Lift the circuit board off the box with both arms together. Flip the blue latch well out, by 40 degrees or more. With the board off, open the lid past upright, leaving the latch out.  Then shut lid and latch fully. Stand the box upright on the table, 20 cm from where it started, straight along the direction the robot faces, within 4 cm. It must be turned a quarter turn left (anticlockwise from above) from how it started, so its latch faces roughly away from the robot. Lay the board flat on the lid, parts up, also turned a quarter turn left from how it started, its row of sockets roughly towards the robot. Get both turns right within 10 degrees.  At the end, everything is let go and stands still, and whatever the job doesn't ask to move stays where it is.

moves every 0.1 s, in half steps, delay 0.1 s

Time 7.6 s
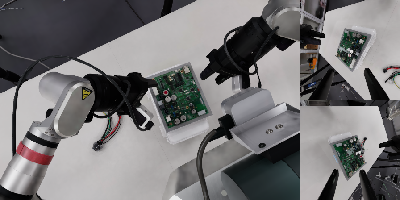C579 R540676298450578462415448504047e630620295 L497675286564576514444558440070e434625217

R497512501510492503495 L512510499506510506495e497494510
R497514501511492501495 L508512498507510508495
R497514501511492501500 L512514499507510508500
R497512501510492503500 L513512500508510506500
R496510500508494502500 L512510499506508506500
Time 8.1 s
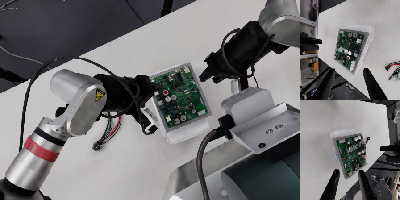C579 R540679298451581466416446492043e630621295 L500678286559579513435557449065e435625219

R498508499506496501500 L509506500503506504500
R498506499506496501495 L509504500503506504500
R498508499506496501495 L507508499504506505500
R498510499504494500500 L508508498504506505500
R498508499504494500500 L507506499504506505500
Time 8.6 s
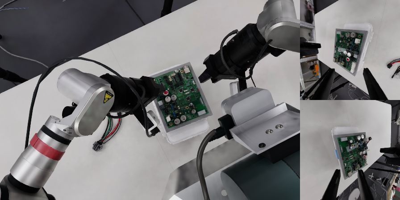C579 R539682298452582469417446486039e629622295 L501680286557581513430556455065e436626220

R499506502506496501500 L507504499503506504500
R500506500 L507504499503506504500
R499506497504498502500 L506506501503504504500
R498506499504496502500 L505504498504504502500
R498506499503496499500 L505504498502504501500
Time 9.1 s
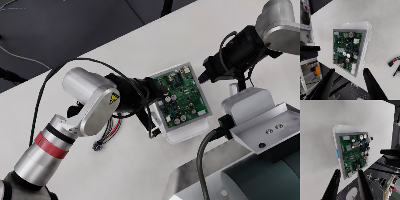C579 R539683299452583471418446480039e629622295 L503681286555583513427555459065e436626222

R500506500503498499500 L505506498501504503500
R500504500504498502500 L504506500
R500504500504498502500 L504504500503504504500
R500506500504496500500 L504504500503504504500
R498506499 L505504498504504502500
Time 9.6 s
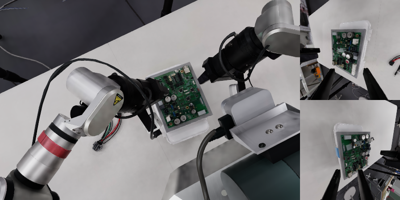C579 R540685299453584473418447477039e629623294 L503683286553584512424553462065e437626222

R498504499504498502500 L505504498504504502500
R497504501504496500500 L505506498501504503500
R501504498 L505504498
hold
hold
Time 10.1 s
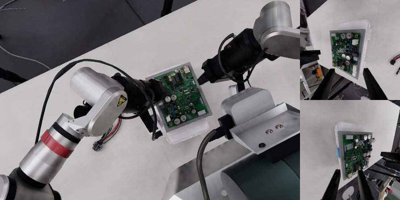C579 R539685299454585474419447474039e629623294 L504684286552585512423553465065e438627223

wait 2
R498510499 L502510501
R496520498 L502518501
R494524499 L504524502
R494526499 L504526500
R494526499 L504526500
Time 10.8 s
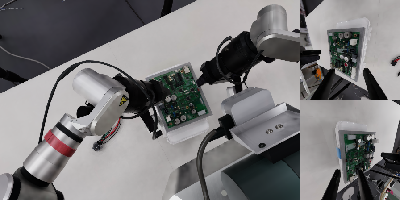C579 R539690299454585474419448474039e627626294 L505688286552585512422552465065e439628223

R495528497 L504528500
R496516500 L503518499
R496516500 L503518499
R494524499 L505524503
R493528496 L506528501
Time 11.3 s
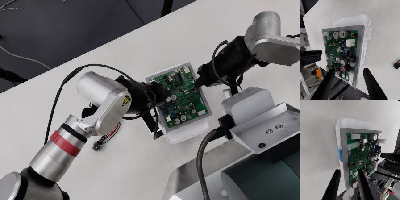C579 R538696298454585474419448474039e625629292 L506694287552585512422552465065e441631223

R490518497 L508520502
R486512497 L512516504
R480502494 L517504507
R480494491 L521494507
R485494494 L513494505
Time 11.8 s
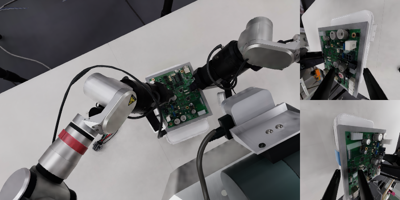C579 R535699297454585474419448474039e623631292 L508697288551585512422552464065e444633225

R483492493 L516492504
R478488491 L521488507
R474486489 L525486509
R473478488499498506500 L529480509503500495500
R471472487498498508500 L533472511504500493495
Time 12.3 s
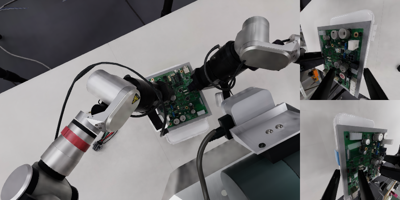C579 R534699297457587475417451473041e622632293 L508697288549587511421549463067e444632226

R472460490498500508500 L534456509506502492495
R473448490498500508506 L533444511506502492495
R472450492499498511500 L530448511506502492505
R473458490497498510500 L531456510506502489500
R474470489497500510500 L532468508506502489500
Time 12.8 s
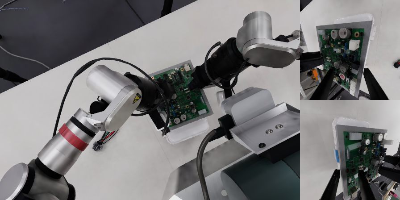C579 R534693297458587475417452473042e622630294 L508691288548587511421548463067e443631227

R473478490497500510500 L531474510506502489500
R474480489497500510500 L531478510505502491500
R474480489497500510500 L529478509505502491500
R474482489497498510500 L532478508506502489500
R474482489497498510500 L532480508506502489500
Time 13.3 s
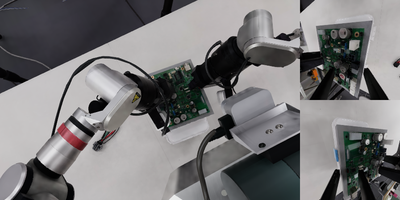C579 R534692297458587475417452473042e622630294 L508690288547587511420548463067e443630227

R474482489497500510500 L532480508506502489500
R474482489497500510500 L532480508505502491500
R467480480497500510500 L523478499505500491500
R460480470497498510500 L516476491506500489500
R461480470497498510500 L518478491506502489500
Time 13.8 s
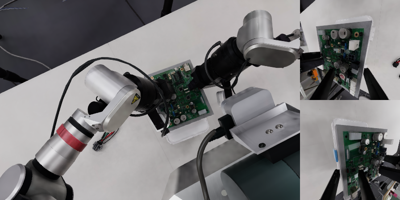C579 R533692296457587475417452473042e621630294 L507690286547587511420548463067e442630226

R461480470497498510500 L518478491506502489500
R458480469497498510500 L514478487505500491500
R457480466497498510500 L512480486505500491500
R457480466497498510500 L512480486506502489500
R455480465497498510500 L512480486506502489500
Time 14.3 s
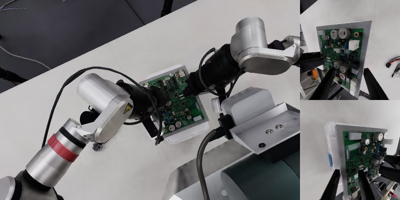C579 R529692291457587475417451473042e618633294 L503690281548587511420548463067e438628220

R457480466497498510500 L514480487505500491500
R459480467497498510500 L514480487505500491500
R457480466497498510500 L514480487506500489500
R458480464497498510500 L512480486506500489500
R458480464497498510500 L512480486506502489500
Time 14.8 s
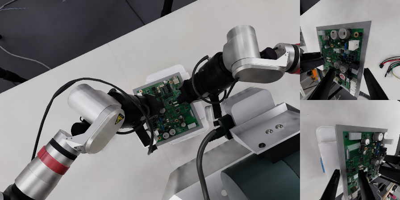C579 R524692285458587475417452472042e615636293 L499689275547587511421548462067e435626214

R458480464497498510500 L512480486506502489500
R457480466497498510500 L512480486506500489500
R461482470497498510500 L517480493505500491500
R463480471497500510500e480504508 L517480493505500491500
R460480465497500510500e477504508 L515482488506502489500
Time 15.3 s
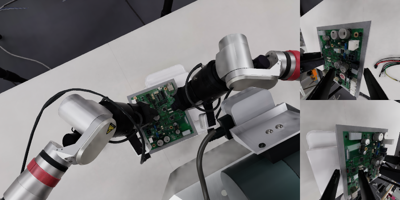C579 R520692280458587475417452473042e610639292 L494689270547588511421548462067e432623208

R457478466497498510500 L512482486506500489500
R457478466497498510500 L510482485505500491500
R457480466497498510500 L512482486505500491500
R458480464497498510500 L512482486506500489500
R463480471497498510500 L515482492506500489500
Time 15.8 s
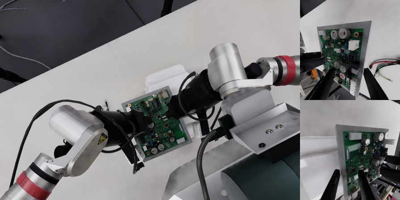C579 R515692274458587475417452472042e606641292 L490689264547587512421548462067e429620202

R463480471497498510500e479500509 L517482493505500491500
R460480468497498510500e475500509 L515482490505502491500
R459480467496498512500 L512482486506500489500
R457480466496500512500 L511484488506500489500
R457478466497498510500 L512484486505500491500
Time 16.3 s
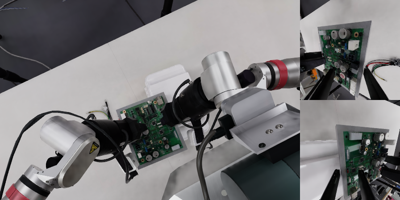C579 R511692269458587475417452472042e601642292 L486689259548587512421548463067e427615196

R459478467497498510500 L512484486505500491500
R462478473497498510500e476500507 L515484492505500491500
R463480471497498510500e474498511 L515484492503500490500
R460480470497500510500 L513484489505500491500
R459480467497500510500 L512484486505500491500
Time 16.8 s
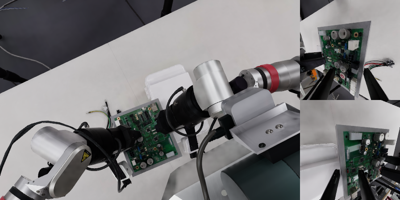C579 R507692264458587475417452472042e596643292 L481689254547587511421548462067e426611192

R459480467497498510500 L512484486505500491500
R460480468497498510500 L511486488505500491500
R460480468497498510500e470500505 L512486486506500489500
R463480471495498509500e473496508 L515486492505498491500
R462480473496498512500 L514486491502498492500
